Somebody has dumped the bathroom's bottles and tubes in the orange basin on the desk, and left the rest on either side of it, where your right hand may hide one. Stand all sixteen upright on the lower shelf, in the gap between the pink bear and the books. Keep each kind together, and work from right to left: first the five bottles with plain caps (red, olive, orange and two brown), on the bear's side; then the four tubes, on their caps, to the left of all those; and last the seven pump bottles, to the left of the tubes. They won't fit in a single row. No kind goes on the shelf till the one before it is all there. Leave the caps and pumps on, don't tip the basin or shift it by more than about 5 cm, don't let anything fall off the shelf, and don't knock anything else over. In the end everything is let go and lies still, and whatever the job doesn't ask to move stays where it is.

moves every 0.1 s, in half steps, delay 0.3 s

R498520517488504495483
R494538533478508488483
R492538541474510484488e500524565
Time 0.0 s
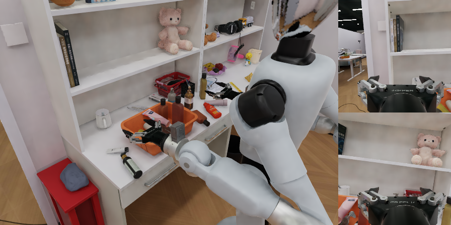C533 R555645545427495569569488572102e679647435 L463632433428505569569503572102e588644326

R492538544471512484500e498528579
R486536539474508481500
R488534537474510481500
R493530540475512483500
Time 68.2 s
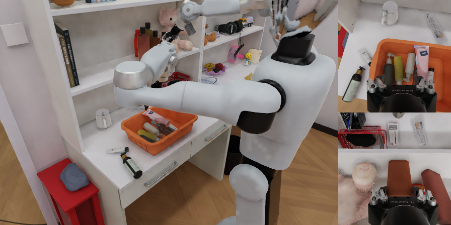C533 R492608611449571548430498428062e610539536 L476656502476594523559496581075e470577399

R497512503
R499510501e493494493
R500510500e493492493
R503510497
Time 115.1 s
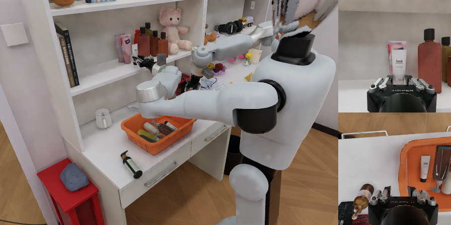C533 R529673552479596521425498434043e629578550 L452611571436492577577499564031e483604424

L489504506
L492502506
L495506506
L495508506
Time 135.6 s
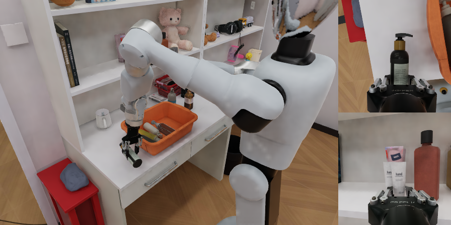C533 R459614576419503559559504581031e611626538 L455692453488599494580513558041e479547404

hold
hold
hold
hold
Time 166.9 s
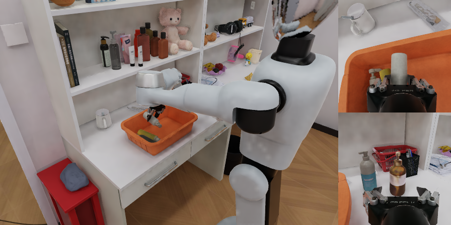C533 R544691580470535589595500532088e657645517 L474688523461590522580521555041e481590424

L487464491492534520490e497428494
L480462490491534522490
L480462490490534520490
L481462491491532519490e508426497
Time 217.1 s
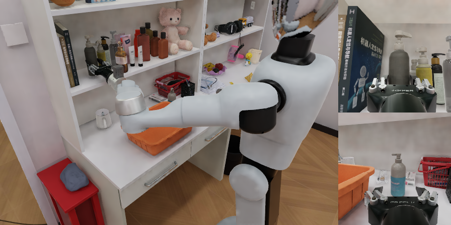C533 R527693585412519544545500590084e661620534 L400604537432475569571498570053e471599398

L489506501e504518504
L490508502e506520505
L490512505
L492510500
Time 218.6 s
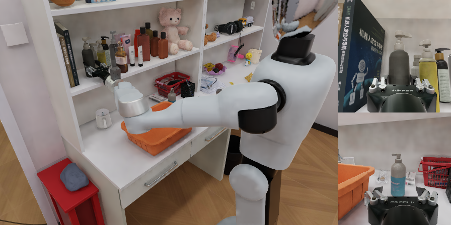C533 R527693585412519544545500590084e660620534 L397607539432474568571498570053e473603402

L499504499
L499504499
L499504499
L499504499
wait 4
R474504514
R446508527
R440504530
R442504534
R441510535e449542494
R457504523e466532493
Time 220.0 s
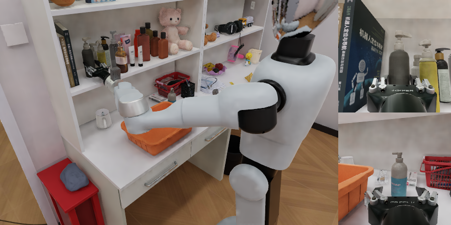C533 R519694588412519543544500590084e655624535 L397607539432474568571498570053e473603402

R470504521
R467512521
R460504520
R467504519
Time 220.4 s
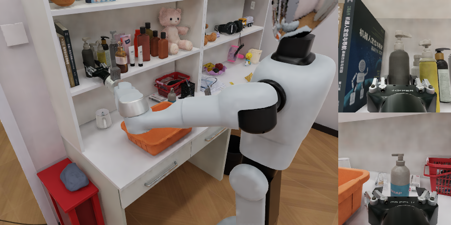C533 R510696593412519544544500590084e646630534 L397607539432474568571498570053e473603402

R475504518
R477504517
R486500512500500503460
R496500507501500501460
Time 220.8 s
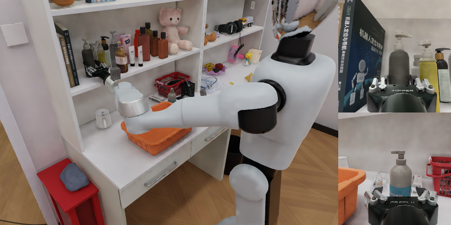C533 R503697596412519544544500590084e640632534 L397607539432474568571498570053e473603402

R502500504500500500460
R500500500500500500478
R500500500500500500478
R500500500500500500478
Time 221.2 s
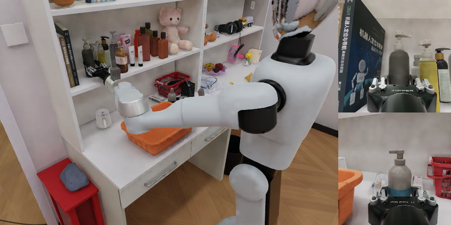C533 R502697598412518544544500590055e637633534 L397607539432474568571498570053e473603402

R503488500
R503476500
R504452498
R504432498
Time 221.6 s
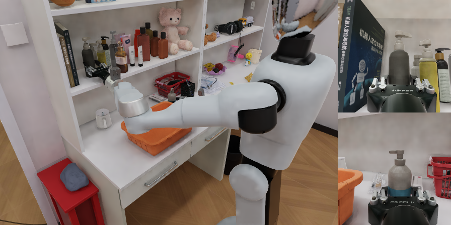C533 R502697597412519543544500590055e638632534 L397607539432474568571498570053e473603402

R506408497
R507398495e550466508
R501428496e531484501
R497468497
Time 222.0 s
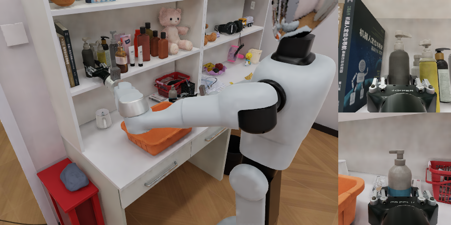C533 R504688597412520544545500590055e643628536 L397607539432474568571498570053e473603402

R498498496
R499496499
R499494499
R499494499
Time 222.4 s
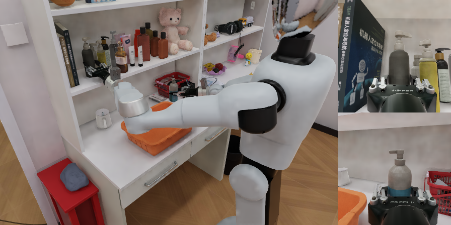C533 R504680597412519543544500590055e648625536 L397607539432474568571498570053e473603402

R500496500
R500496503
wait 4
R498474485 L500502500500500500517
R493448469503502500490 L500502500500500500517
R488446465 L500502500500500500514
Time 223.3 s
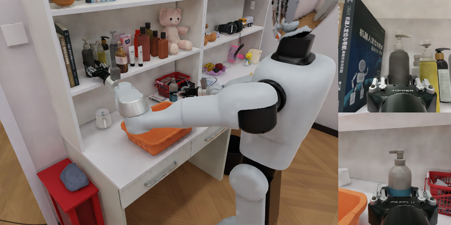C533 R504679596412518543544500590055e649625536 L397607539432474568571498570053e473603402

R478446459501500501490 L517488491501500501505
R477448460 L529486477
R468436452501500501490 L540490474
R479454467 L533494487e496508469
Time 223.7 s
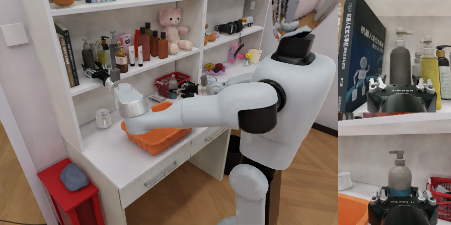C533 R503671592413518546546499589055e651622537 L396608538431474567570498571068e473604400

R474460466 L540492483e497512462
R471460463 L548492465
R461444451501500501490e483514498 L553492456
R470458462e487516496 L547492478
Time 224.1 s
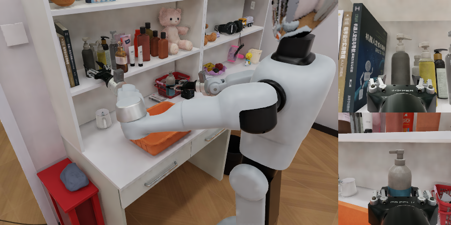C533 R499662585413518547547498588055e650621538 L402607532431474567570499571069e471604393

R470466462 L550496478
R467468459 L554494465
R455450445 L557494455e500510443
R467462462 L547494475e502512462
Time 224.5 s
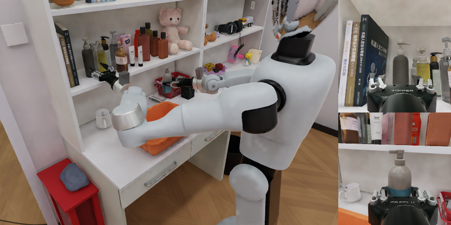C533 R493654578414518548548497588055e648623538 L410606525431474567570498572069e470604384

R469466463500500503490 L540492471
R463464461 L540488456
R452452443 L543492444
R467464462e470518494 L537496469
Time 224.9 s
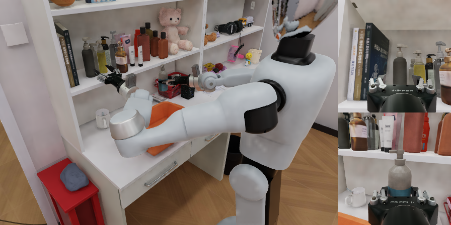C533 R487647572414518548549497587055e643624538 L417606517431474567570498571069e470605375

R469468463e467522492 L531494466e508504456
R464468459499502501490 L526492448e511502440
R454456444 L524492432
R466466461 L522490461
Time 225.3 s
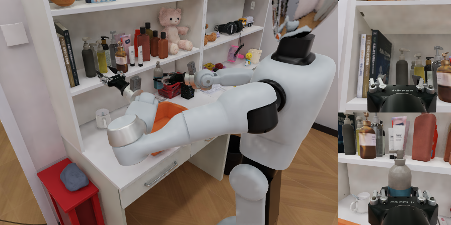C533 R480639564414517548549497587055e636627538 L423605507431474568570499571069e471604366

R466466463 L521490462
R463466461 L522490447
R452456446 L520492434
R467470462 L519494461
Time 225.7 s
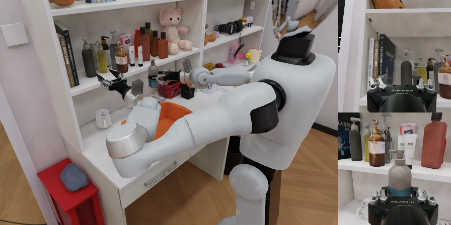C533 R473633557415517549550498587055e627630537 L426604496431474568570498571069e473603355

R467472462499500501490 L517494467e516496458
R463468461e443512486 L517492461e520494451
R451458444 L512492448
R466470466 L514490470
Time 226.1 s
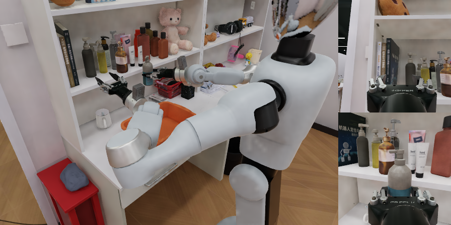C533 R467627550415517550550499586055e617631536 L428604486431474568570498571069e476600345

R466472469 L513492477
R459470465 L513492477
R448458450497500500490 L510494471
R464472465 L511496483
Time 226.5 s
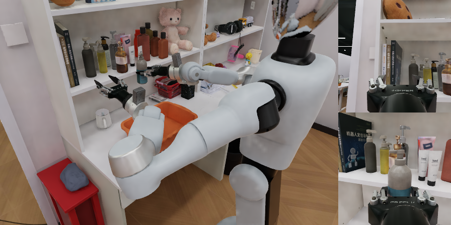C533 R459620542415517550550499586055e607632533 L429603478431474568570498571069e479598338

R463472469e452476497 L511496488
R456472471e443466497 L509494487
R444460457 L509494484
R460474469 L508496491
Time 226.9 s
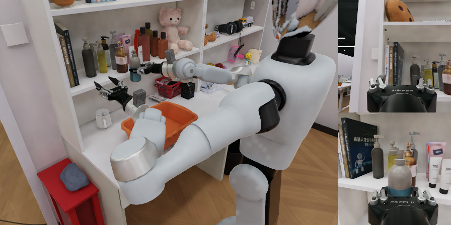C533 R451615535415518550551501586055e595630530 L429603473431474567570498571069e481596333

R457482479 L507498498
R443482486500502497490e441454490 L506498503
R430476479e431442486 L506498503
R454478488 L506496503
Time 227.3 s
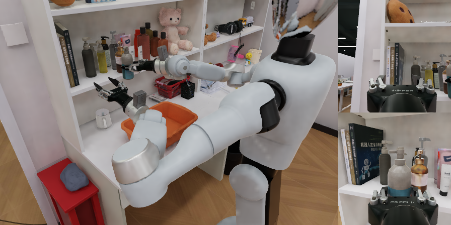C533 R442609530415517550551501586055e585624528 L430603470431474567570498571069e482595331

R455500511 L506496503
R445512528 L504496501
R446510532e470464494
R455510529e474464496
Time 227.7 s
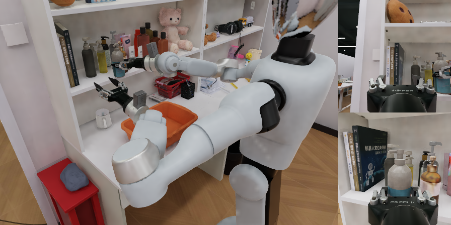C533 R431605528415518549550501586055e576617526 L430603470431474568570498571069e482595331

R460508523
R470510516
R475508512
R478506510
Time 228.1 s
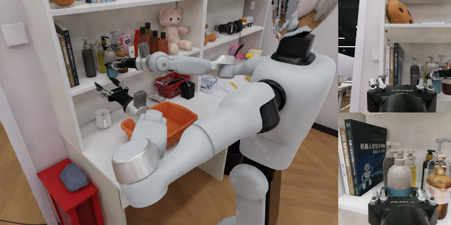C533 R422607534415518550551501586055e572613525 L430602470431474568571498571069e482595331

R481506509
R487504502e492480500
R492506500e494480503
R492506503
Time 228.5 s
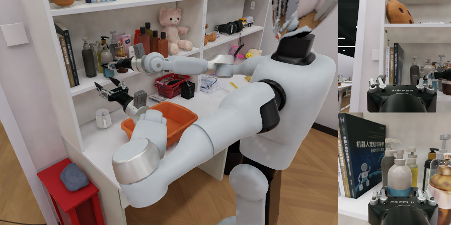C533 R418609536415518550551501586055e569611524 L430602470431474568571498571069e482595331

R492512506 Le504508496
R494512500 Le504510496
R494512495
R497512494
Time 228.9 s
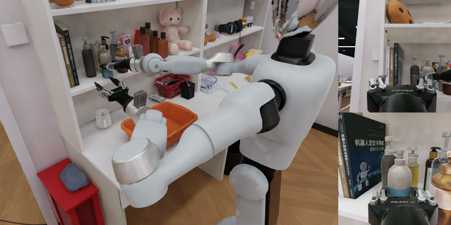C533 R416610538415518550551501586055e568609524 L430602470431474568571498571069e483595331

R498510496e499492501
R498510496e499490501
R500510497
R500510497
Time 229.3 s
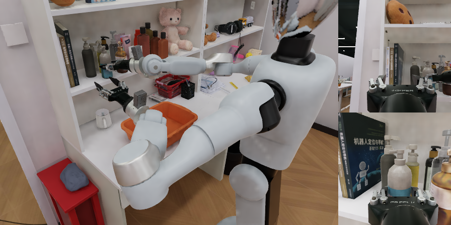C533 R416611537415517550551501586055e568609523 L430602470431474568571498571069e483596331

R500510497
R500508497
R500508497
R500508497
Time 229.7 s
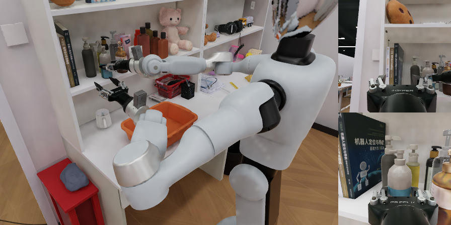C533 R416611537415517550551501586055e568608524 L430602470431474568571498571069e483596331

R501508499501500499526
R501508499501500499526
R500506500500500500522
R499496501499500501507
R499496501
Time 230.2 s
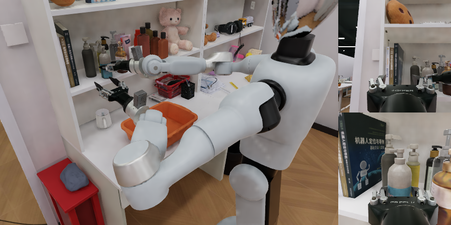C533 R416612537415518550551500586074e568608524 L430602470431474568571498571069e483596331

R500496500
hold
hold
R525494485
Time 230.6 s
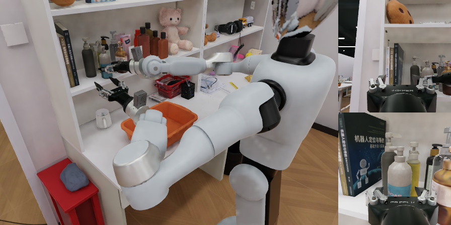C533 R416612537415518550551500586080e569608524 L430602470431474568571498571069e483596331

R551492468
R538496473
R538498470
R554496468
R563496457
R541496467
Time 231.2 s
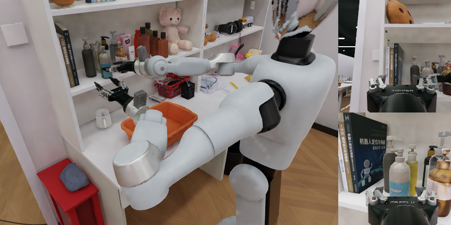C533 R424610532415517551551500586080e573610527 L430602470431474568571498571069e483596331

R537496466
R546496458
R551494444
R535496459
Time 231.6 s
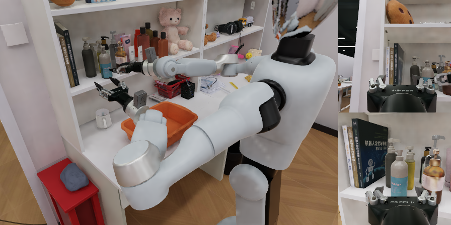C533 R434609526416517551551500586080e578613530 L430602470431474568571498571069e483596331

R535496459
R542498460
R539496451
R525498469
